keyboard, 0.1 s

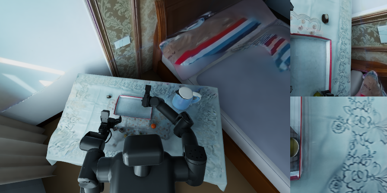R 11 1199 501, 5 94 34, 99 0 -14, 31. L -243 1022 325, 12 62 78, 99 -1 -15, 107. Camera 1221, -1 91 42, 100 1 0

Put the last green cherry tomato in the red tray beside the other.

R> d1 f1 x7
